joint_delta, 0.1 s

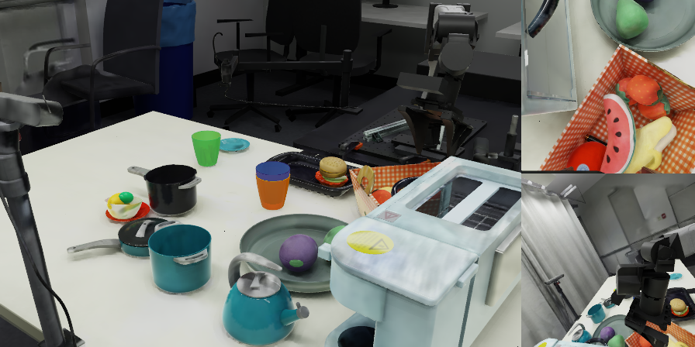R joints 24 123 127 -68 12 32, 438 185 169, 46 -2 -89, -16 -99 -6, 68. Camera 1520 576 614, -72 -56 -41, -62 79 0

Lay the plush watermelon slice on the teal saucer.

R498523517453515516501
